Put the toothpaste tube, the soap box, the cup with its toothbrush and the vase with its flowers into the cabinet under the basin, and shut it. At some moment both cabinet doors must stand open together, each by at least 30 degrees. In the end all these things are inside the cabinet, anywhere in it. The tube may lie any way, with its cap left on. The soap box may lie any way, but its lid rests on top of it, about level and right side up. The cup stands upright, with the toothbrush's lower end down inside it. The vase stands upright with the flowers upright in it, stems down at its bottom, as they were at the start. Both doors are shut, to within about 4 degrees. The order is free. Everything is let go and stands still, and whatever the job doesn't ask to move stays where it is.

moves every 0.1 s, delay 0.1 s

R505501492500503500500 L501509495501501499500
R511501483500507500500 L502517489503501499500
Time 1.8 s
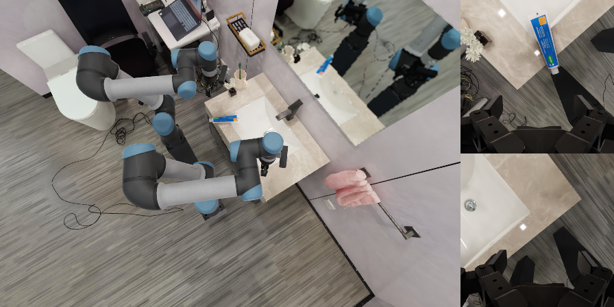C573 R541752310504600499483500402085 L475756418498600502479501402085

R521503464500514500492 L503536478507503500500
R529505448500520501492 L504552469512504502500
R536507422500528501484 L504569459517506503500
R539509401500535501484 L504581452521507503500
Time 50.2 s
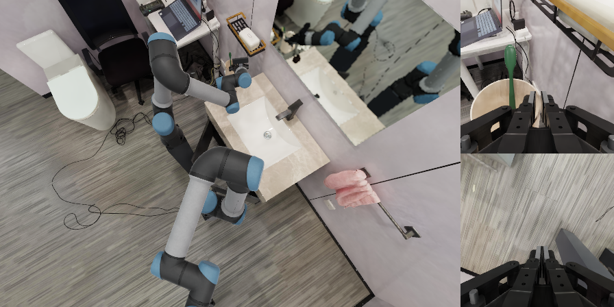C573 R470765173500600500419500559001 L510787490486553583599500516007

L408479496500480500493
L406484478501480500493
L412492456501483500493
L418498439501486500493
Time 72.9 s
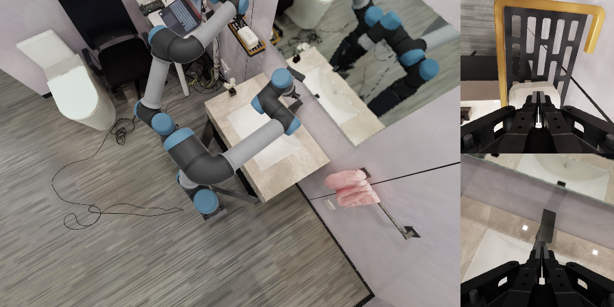C573 R576742406537587532578490439001 L519760541527596489581484557001

R429527694495451482499
R436527686496454480499
R445528670497458479499
R451529657497462479499
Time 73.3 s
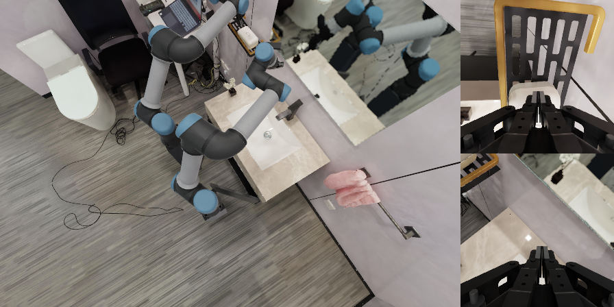C573 R560748453533584543594475476001 L519760541527596489581484557001

R457530636498466479499
R462531620498470480499
R466530598499475482499
R470529581499479484499
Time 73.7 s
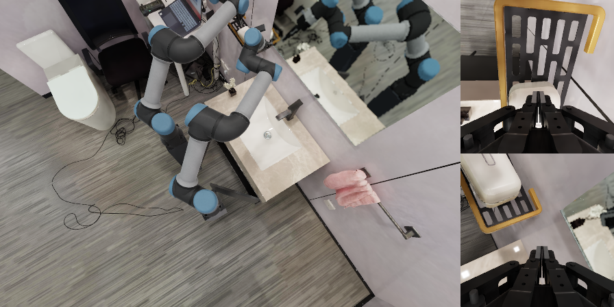C573 R550754488533579551591459504001 L519760541527596489581484557001

R476524561499484488499
R481520545500488491499
R487514529500492494499
R492510517500495496499
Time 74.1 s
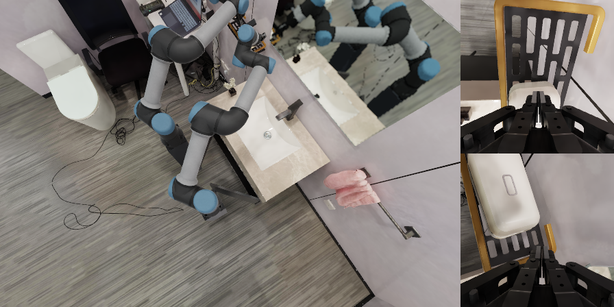C573 R544760504534576556584449517001 L519760541527596489581484557001

R496506509500497498499
R498504505
R499503503
R499502502
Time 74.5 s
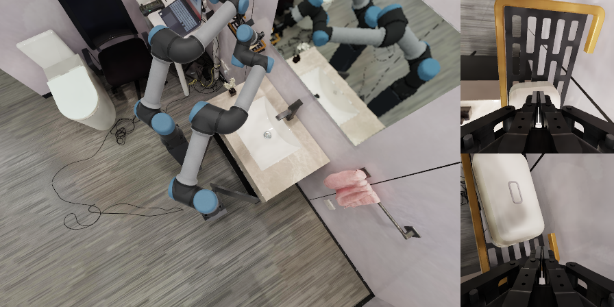C573 R543761507534575557583447520001 L519760541527596489581484557001

R499502502
hold
hold
hold
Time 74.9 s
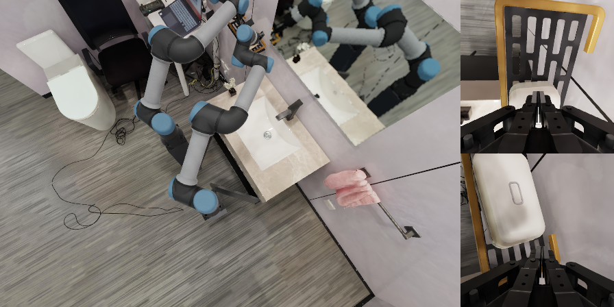C573 R543762507534575557582447520001 L519760541527596489581484557001

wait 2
R502508500500501500499 L499507503
R504516501500502500499 L497514505499501501499
R505524502 L495521507
R505529502 L494528508
R503530502 L495530507
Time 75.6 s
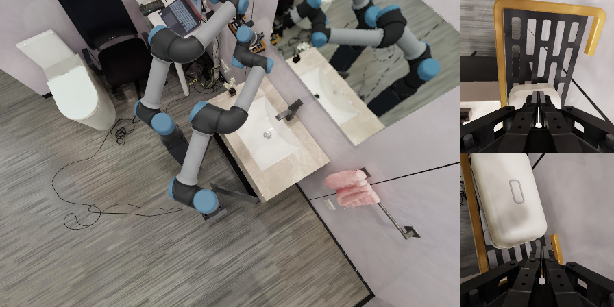C573 R543764508534575557583447520001 L518761542527596489581484556001

R502529502 L496531506
R500524503 L497530504
R499520503 L498529502
R499514503 L500525500
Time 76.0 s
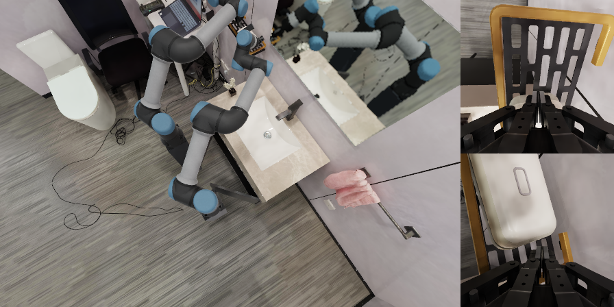C573 R544771509534575557583447519001 L517767543527596489581484556001

R499509502 L502520497
R500506501 L503516496
R500503500 L504512494
L505509493
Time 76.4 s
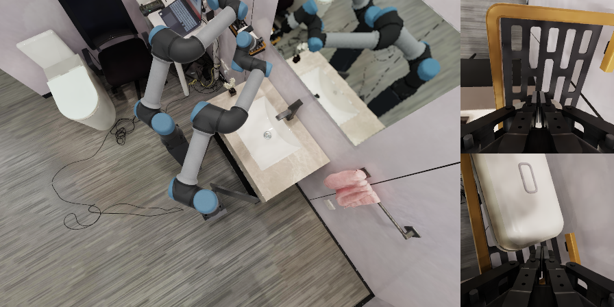C573 R543773509534575557583447519001 L518771543527596488581484556001

L505507493
L504505494
L503504496
L502503497
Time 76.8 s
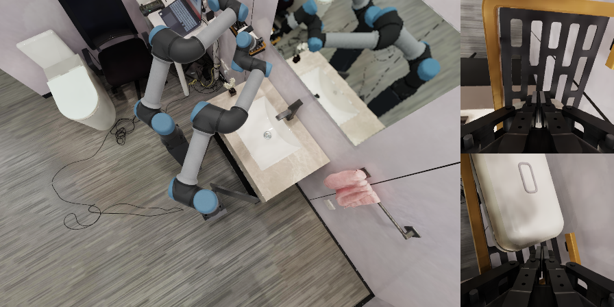C573 R543774509535575557583447519001 L518772542526596488581485556001

L502502498
L501502498
L501502499
L501502499
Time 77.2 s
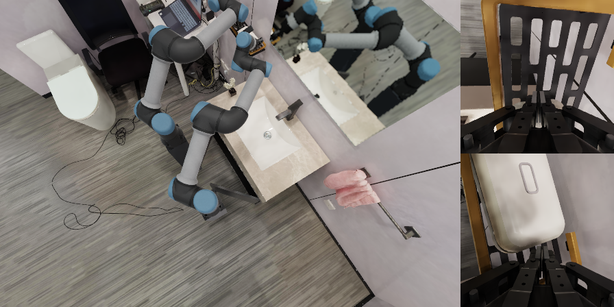C573 R544774509535575557583447519001 L519773541526596488581485556001

L501501499
hold
L501501499
L501501499
L501501499
L501501499
L501501499
L501501499
L501501499
L501501499
R498499503 L503501497
R497499503 L503501496
R497499503 L503501496
R497499503 L503501496
R496499503 L503501496
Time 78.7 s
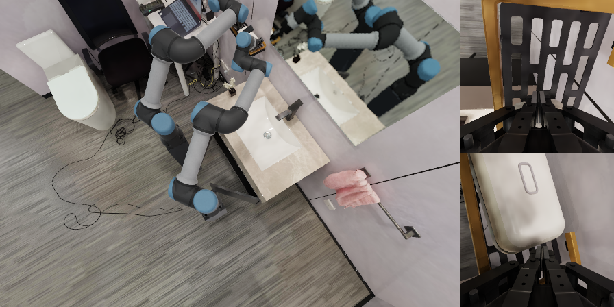C573 R544774509535575556583447519001 L519773541526596489581485557001

R496499503 L503501496
R496492503 L503494496
R495485504 L504487497
R495476503 L504477496
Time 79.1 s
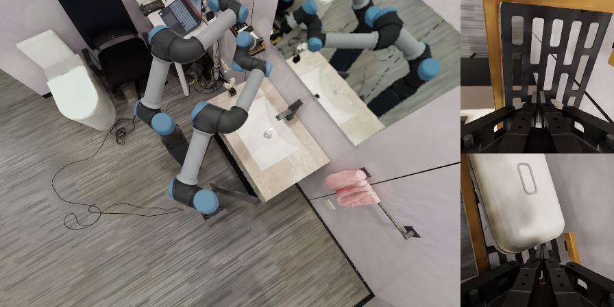C573 R544773509535575556583447519001 L519773541526596489581485557001

R495468502 L504469495
R493462499 L502462492
R491456495 L501457489
R491462496 L501465489
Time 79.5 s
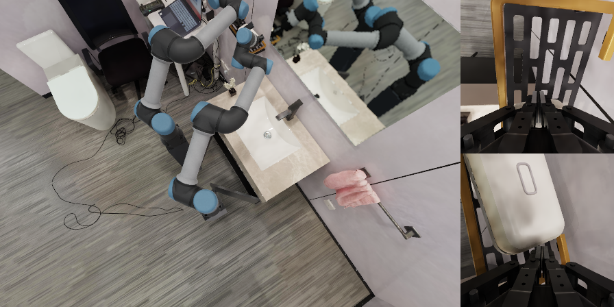C573 R544768509535575556583447519001 L518767541526596489581485557001

R492470497 L502474491
R492479499 L503484493
R493485501 L504490495
R493488502 L505494496
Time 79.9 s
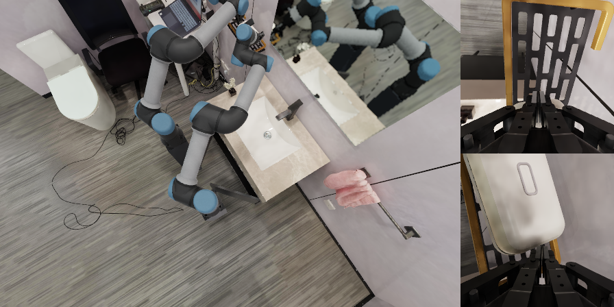C573 R543762508535576555583448519001 L518760539526596488581485557001

R493489502 L505496496
R494490502 L505496496
R493490502 L505497496
R493490502 L505497496
R493491502 L505497496
R493491502 L505497496
R493491502 L505498497
R489488496 L501495490
R485486490 L497492484
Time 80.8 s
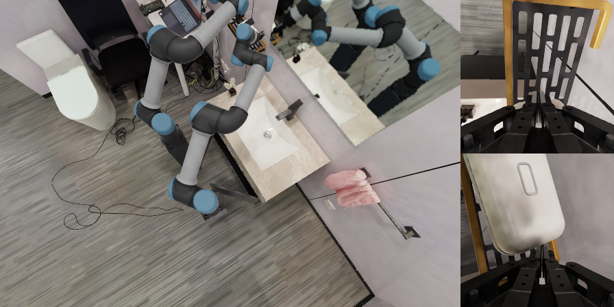C573 R543762508535576555583448519001 L518760539526596489581485557001

R476485478 L487492472
R467486467 L478492461
R459488458 L470494452
R452490451 L464496445
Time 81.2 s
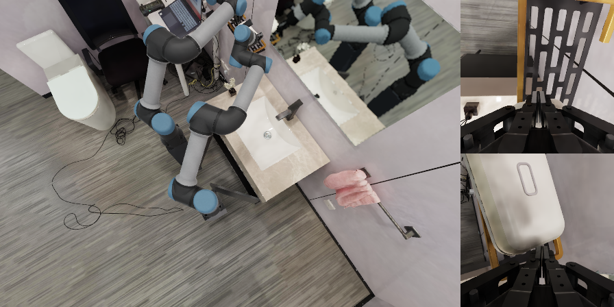C573 R540760503535576555583448519001 L514758534526596489581485557001

R448491446 L460498441
R446493444 L458500438
R444496440501500500499 L457504435
R443500438 L456507433499502499499
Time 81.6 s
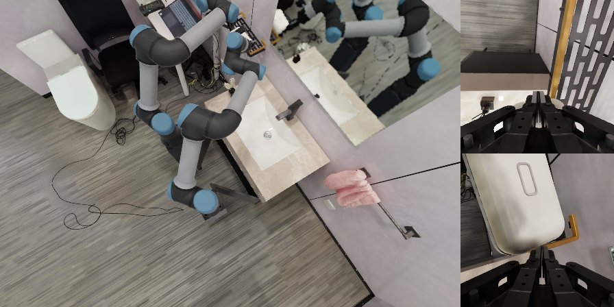C573 R530760490535576555583448519001 L504757522526596489581485557001

R442503435 L455512431
R441506434501501500499 L454515430499503499499
R441508433 L454517429499503499499
R441509432501501499499 L454518428498503499499
